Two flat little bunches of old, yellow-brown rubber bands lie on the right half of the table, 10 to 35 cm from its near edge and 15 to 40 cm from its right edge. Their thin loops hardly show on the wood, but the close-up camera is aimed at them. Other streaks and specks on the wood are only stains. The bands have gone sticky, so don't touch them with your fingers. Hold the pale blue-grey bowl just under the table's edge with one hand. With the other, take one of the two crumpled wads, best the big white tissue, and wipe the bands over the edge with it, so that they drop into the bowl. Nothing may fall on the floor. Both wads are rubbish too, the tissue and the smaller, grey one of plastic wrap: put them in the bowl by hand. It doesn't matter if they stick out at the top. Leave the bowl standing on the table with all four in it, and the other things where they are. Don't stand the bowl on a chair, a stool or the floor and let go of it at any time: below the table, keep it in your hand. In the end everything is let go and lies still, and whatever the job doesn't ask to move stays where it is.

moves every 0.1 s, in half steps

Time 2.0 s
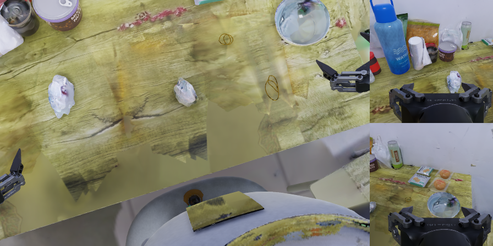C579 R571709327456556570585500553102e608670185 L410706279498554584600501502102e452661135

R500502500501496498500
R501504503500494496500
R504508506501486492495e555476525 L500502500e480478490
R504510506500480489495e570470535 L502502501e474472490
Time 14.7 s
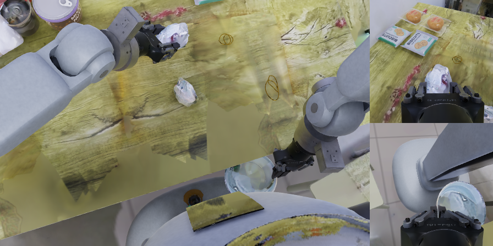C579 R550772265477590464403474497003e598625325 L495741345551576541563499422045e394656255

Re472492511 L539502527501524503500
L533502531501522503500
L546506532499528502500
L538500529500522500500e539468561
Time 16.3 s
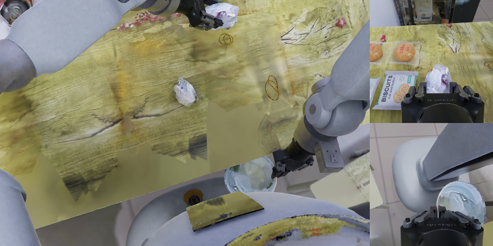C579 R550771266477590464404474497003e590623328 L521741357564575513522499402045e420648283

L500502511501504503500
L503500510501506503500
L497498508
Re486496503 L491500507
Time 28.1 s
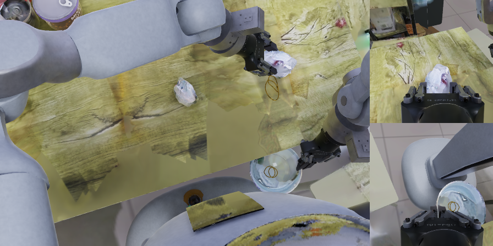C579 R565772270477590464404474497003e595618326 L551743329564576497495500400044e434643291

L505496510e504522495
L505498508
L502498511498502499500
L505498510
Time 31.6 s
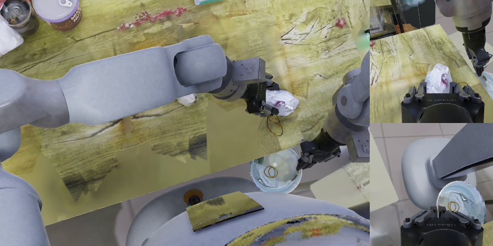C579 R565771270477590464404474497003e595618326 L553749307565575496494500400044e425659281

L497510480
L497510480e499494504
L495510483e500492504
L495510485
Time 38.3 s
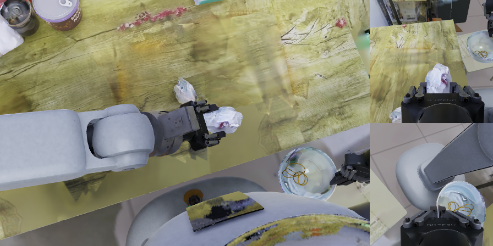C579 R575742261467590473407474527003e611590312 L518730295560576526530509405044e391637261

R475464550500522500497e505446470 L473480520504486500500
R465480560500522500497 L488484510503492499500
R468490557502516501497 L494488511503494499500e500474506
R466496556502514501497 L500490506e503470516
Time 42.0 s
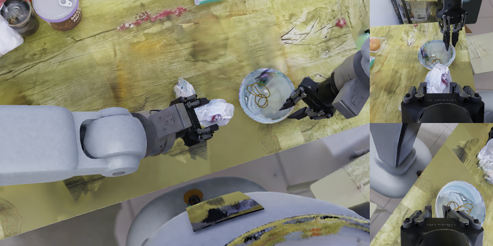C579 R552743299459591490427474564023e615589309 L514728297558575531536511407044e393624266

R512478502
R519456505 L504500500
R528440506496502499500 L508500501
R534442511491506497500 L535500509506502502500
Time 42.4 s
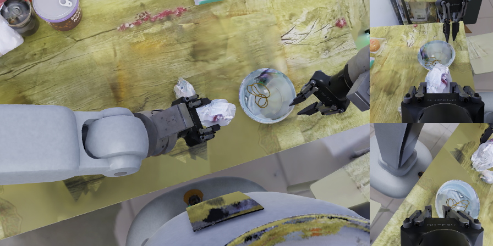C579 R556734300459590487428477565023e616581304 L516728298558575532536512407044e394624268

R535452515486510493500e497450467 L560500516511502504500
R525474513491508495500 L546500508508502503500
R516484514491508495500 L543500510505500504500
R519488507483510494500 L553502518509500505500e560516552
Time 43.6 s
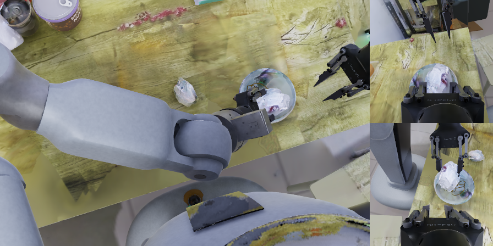C579 R567724306458588478453499588033e616573298 L544735305553574542533527410044e424637289

R515490518500536506510 L506540507
R513490518499536508513 L501524503
R513488516497536508509 L500514500e496520492
R513488516498536506513 L500506500502502501514e494516493
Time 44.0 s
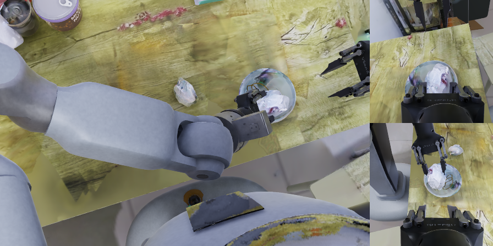C579 R569722310449586490478499597047e621573292 L545740305553574542533527410046e426641289

R513488518500536506509e528496464 L499504502500500500513
R510488514500534506513e528498465 L499502502500500500510
R510490512498532506509
R507492509499522504506
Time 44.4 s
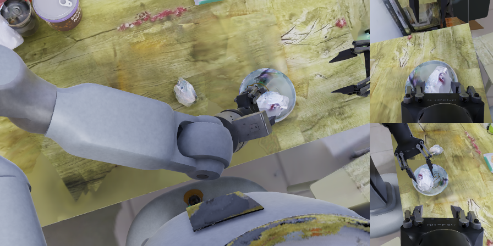C579 R571720313445584501501499600060e625572286 L545740305554573542533528410057e425642288

R506494507499518504509
R504494508499520504507
R506494507500520504505
R503496503500514504500
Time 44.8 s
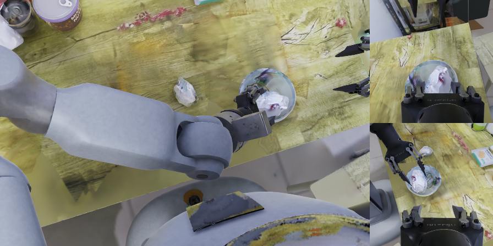C579 R573719315444582508514499599067e626571284 L545740305553574542533527410057e425642288

R502496501499510504500
R500494504499510502500
R501496503499508502500
hold
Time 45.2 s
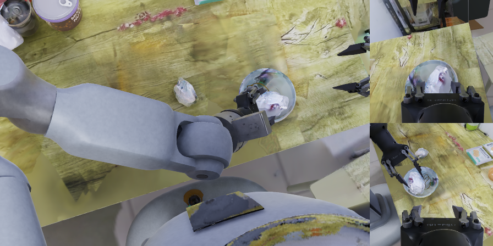C579 R573719316443582511519500598067e627571283 L545740305553574542533528410057e425642288

hold
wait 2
L497492497
L492484493
L486466486
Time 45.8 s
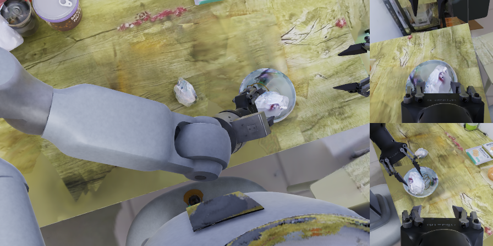C579 R573719316443582511520500598067e627571283 L543738305553574542533528410057e423640288

L479454482
R494500498 L468448477501498498500
R490500498500502500500 L458448476499496497500
R492500499 L469464480
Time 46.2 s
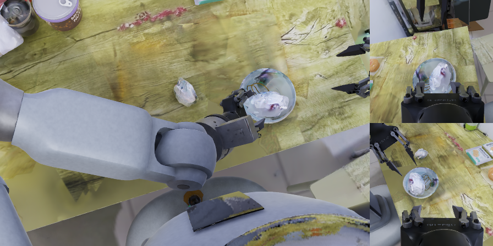C579 R572719315443581512520500598067e627571283 L536729301553573543535527410057e415635284

R477500498500508500500 L462472486499496497500e469462486
R463502497501514498500 L444476485498490495500e454460474
R457500490500512500500 L441480487497490497500
R447500489499514502500 L442486483495490496509
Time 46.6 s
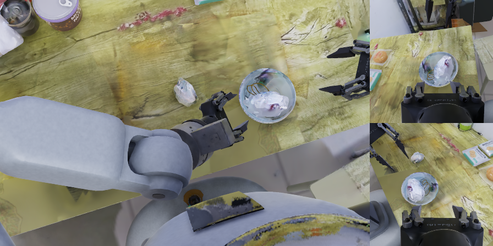C579 R566719315445582518530500595067e627572283 L526725299552573545541525412058e406629279

R438502490500520500500 L437488487496488494509
R427502484499520502500 L428490486496486494506
R451500484497512501500 L457492490498492495500
R450500486497512501500 L457492490498492495505
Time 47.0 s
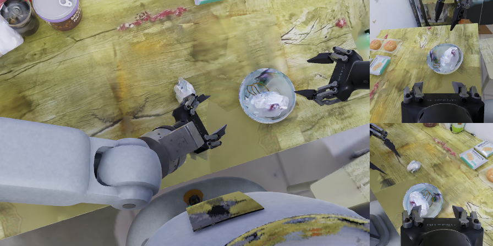C579 R555720314448582525542500591067e630576283 L514723298551572547549521415065e395625269

R440502490500520500500e536552496 L441490491498488495505
R422502480499522504500e549578495 L428490488496486494500
R444498484499512504500 L457492490497492497500e460494440
R447498487499512502500 L456492492497492497505e460498434
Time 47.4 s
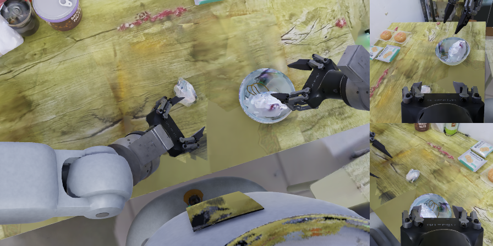C579 R544720313452582532554499584067e637589283 L502722296549571550556518419069e386622255

R441504491500520500500 L444490490496488494505
R422500482499522504500 L429490491496484494500
R445498486499514504500 L458492493498492495500
R449504488499514504500 L458492493498492495505e473494422
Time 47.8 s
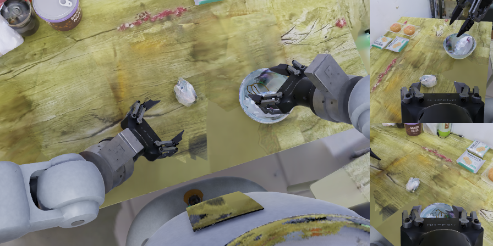C579 R534720312456581539566499576067e641608286 L491720295548571552562514423074e378620239

R443512487499516502500 L441490493498488495505
R431518479498514499500 L428490493498484495500
R452512480498508499500 L455492494498490495500
R454516485497506501500e433540565 L457492495498492495505
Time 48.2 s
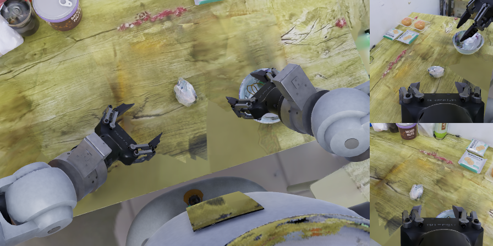C579 R524723310461581543573500568067e624613308 L480719293546571554569510428078e374619219

R456526492497512501500e419548570 L442488496498488495505
R443530492500512500500 L425490496498484495500
R460520492500506500500 L454494498499490497500e507512411
R460522494499506502500 L452494497497490497505
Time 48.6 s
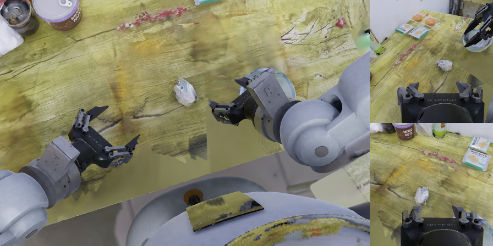C579 R516727309464582546579500562067e608621320 L468717292544570556574507434082e375620198

R460530500500512500500e399528548 L440490495498488495505
R453534495500512500500e383526551 L429492497498486495500
R465522498 L453492500499490497500
R472520496500504500500 L459494502501492498500
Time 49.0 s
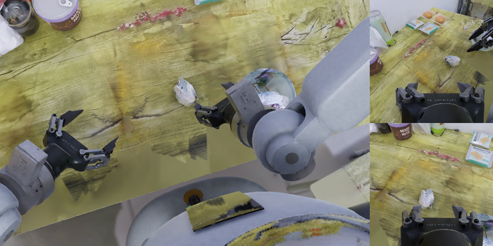C579 R509733309468582548583500556067e592626327 L457716290542570558579503439086e379621181

R475518499500508500500e429502519 L464492499499494497500
R474518497499506502500e422492520 L463494501499492497500
R478512502502502501500 L471494502501494498500
R486512503 L477496500501496498500
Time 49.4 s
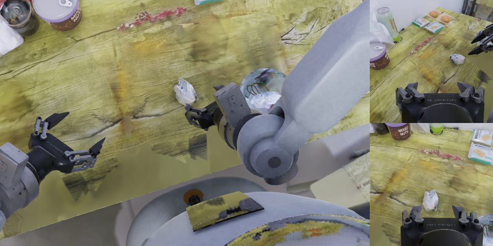C579 R505736309469581549585500552067e581627330 L451715290540570559582501443086e382622174

R487508500500502500500e464498506 L482496502501496498500
R490506498e459492506 L486496503501496498505e502494494
R489504500502502501500 L489496502501498498505e501492496
R491506501 L489498500
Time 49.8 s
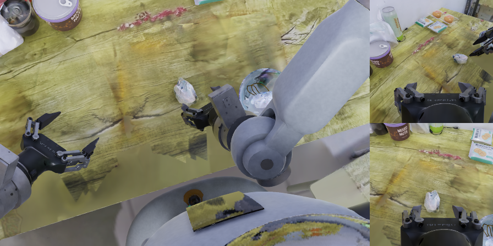C579 R504737309470581550586500551067e575626330 L448715290540570560583501444090e384622171

R490508498 L489498500498496499500
R489508500500502500500 L489496500
R492504499e480498501 L494496500
R494502498e485494501 L499496502
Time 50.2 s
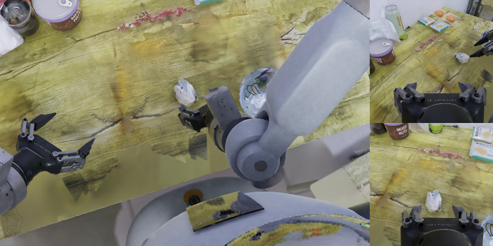C579 R503738309471581550587500549067e573627331 L446715290539570560584500445091e384622170

R496500500
hold
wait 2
R496506505
R493512508
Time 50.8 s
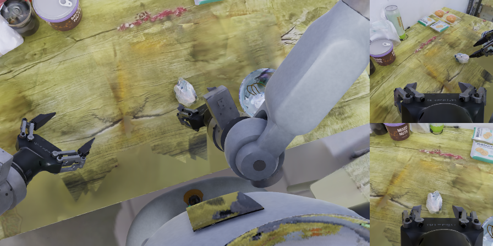C579 R502738310471581551587500549067e572627331 L446715290539570560584500446091e384622170

R490528515
R485540518
R491530514
R491526512
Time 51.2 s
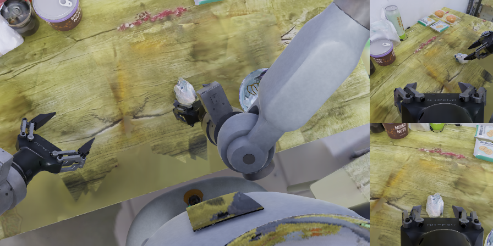C579 R499744313471581551587500549067e571630330 L446715290539570560584500445091e384622170

R491526512
R491528514
R492522510
R496514505
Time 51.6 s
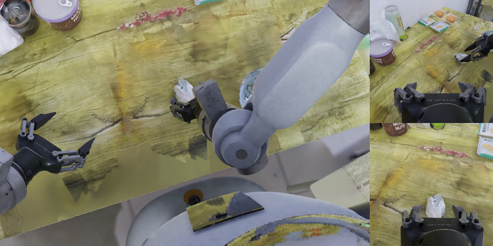C579 R498748315471581551587500549067e570633330 L446715290539570560584500445091e384622170

R497510503498500499495
R495512502498500499495
R494512504500500500495
R494512504
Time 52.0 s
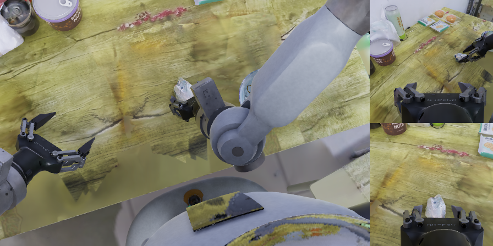C579 R497750316471581551587500549063e570634330 L446715290539570560584500445091e384622170

R494512504
R497510503
R498506499500500500495e489498500
R497506497500500500495e487496501
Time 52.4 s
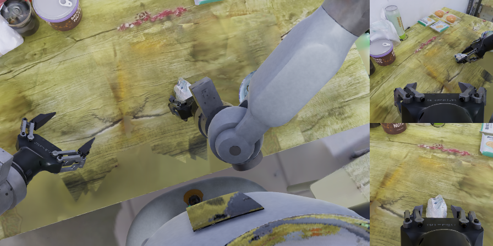C579 R496752317471581550587500549060e569634330 L446715290539570560584500445091e384622170

R498504499500498500490
R501502503500500500490
R501500503501500498490
R502500501501500498490
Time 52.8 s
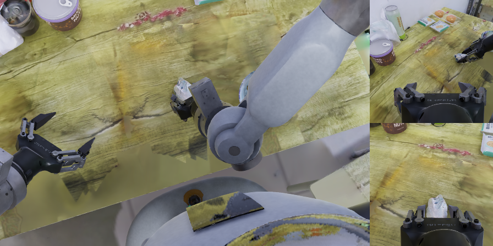C579 R496752317471581550587500550048e568634330 L446715290539570560584500445091e384622170

R500500500500500500490
R500500500500500500490
R500500500500500500490
R500500500500500500490
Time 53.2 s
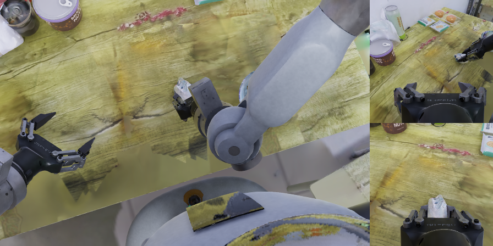C579 R496752317471581551587500550038e568634330 L446715290539570560584500445091e384622170

R500500500500500500490
R500500500500500500490
R500500500500500500495
R500500500500500500495
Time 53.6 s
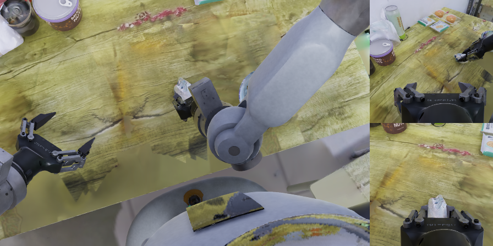C579 R496752317471581551587500550037e568634330 L446715290539570560584500445091e384622170

R500500500500500500495
R500500500500500500505
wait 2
R503494499
R504488500
R511476500500496500500
R515468501500494500500
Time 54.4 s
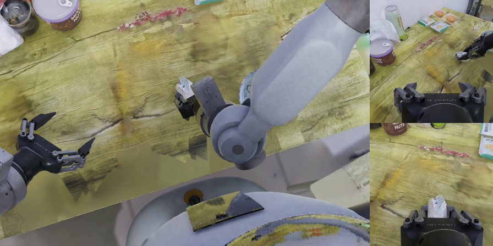C579 R498749317471581550586500551037e570631330 L446715290539570560584500445091e384622170

R523464500500486500500
R529464498500480500500
R539470499500472500500
R537476499498466499500
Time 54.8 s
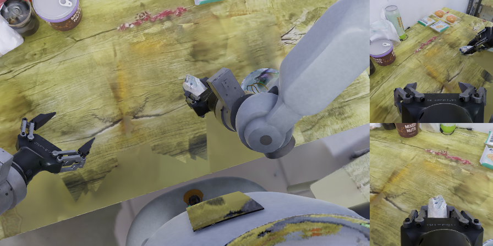C579 R502743316461581544576501565037e579619330 L446715290539570560584500445091e384622170

R544480503499466497500
R539478504501466498500
R541480505503466499500
R541480505503466499500
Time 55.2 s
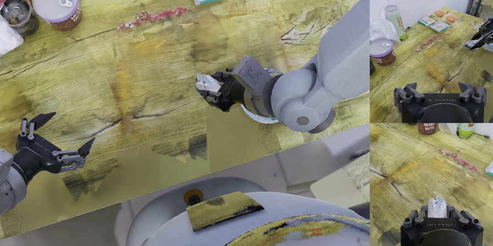C579 R509738316451581532556501583037e589605327 L446715290539570560584500445091e384622170

R543482505501466498500
R541480505501466498500
R541480509501466498500
R541480509501466498500
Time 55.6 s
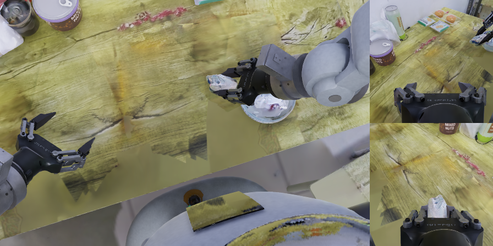C579 R516734315444581517532502595037e595593322 L446715290539570560584500445091e384622170

R542480513503466499500e530452471
R541480511503466499500e528460472
R543482512503470499500
R545482510503470499500
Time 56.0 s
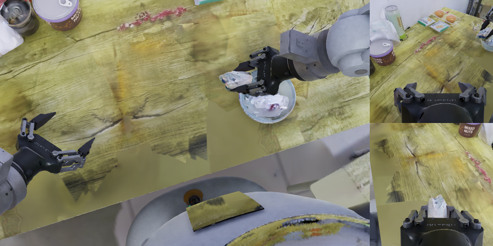C579 R523731314442581503507501600037e599585316 L446715290539570560584500445091e384622170

R556486510503476499500
R562490512502484501500
R548494507500492500500e532492478
R540498506e531496480
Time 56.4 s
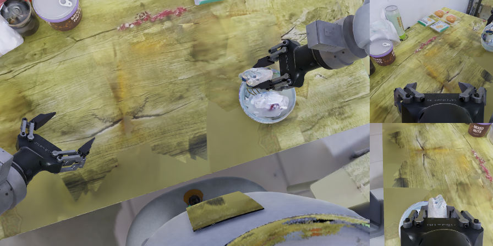C579 R533729315442581497496500600037e604581312 L446715290539570560584500445091e384622170

R535498504
R533498504
R525498503
R521500501
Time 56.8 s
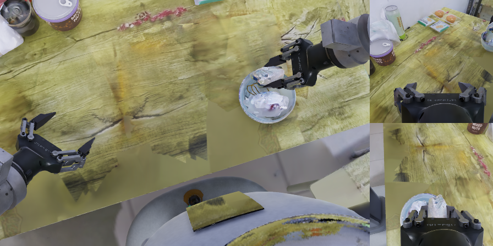C579 R539729316442582497496500600037e607580310 L446715290539570560584500445091e384622170

R515500501500498500500
R512498502
R512498502
R513500500
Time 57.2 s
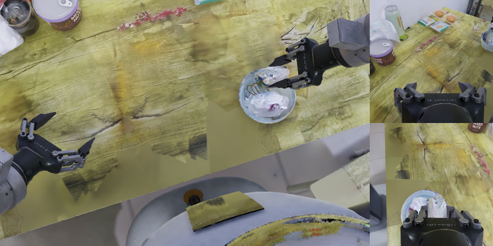C579 R542729316442582497495500600037e608580309 L446715290539570560584500445091e384622170

R513500500
R512498502e514500490
R508498501e514500492
hold
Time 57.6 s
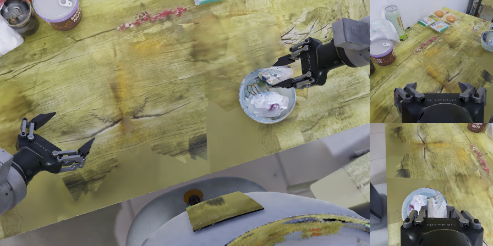C579 R543729316442581497495500600037e610580308 L446715290539570560584500445091e384622170

hold
hold
R498508499
R496516499
R490530498
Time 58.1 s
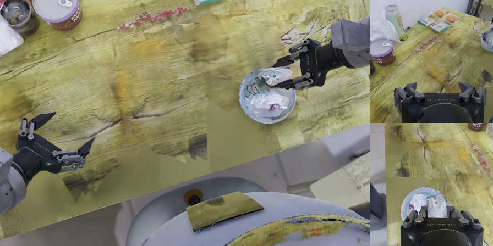C579 R543731316442582497495500600037e609582309 L446715290539570560584500445091e384622170

R485538499
R489532496
R492526497
R494524500
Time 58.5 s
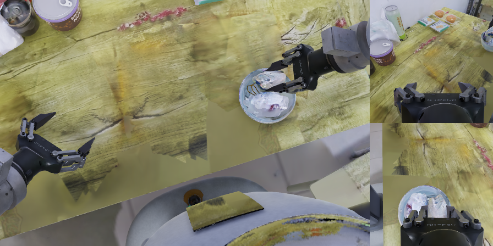C579 R541737316442582497495500600037e609588313 L446715290539570560584500445091e384622170

R494522498e506524507
R496518499e507520505
R496514500
R496512500
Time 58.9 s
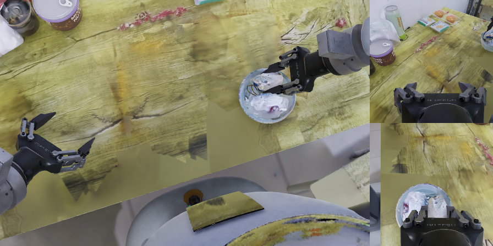C579 R540740316442582497495500600037e609591314 L446715290539570560584500445091e384622170

R496512499
R499514497
R499510497
R498506499
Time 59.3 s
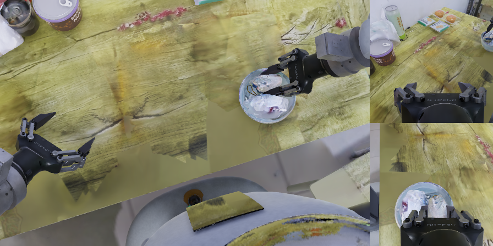C579 R540742315442582497495500600037e609593315 L446715290539570560584500445091e384622170

R498504499
R498502499500500500514
R498500499500500500510
R496500499500500500507
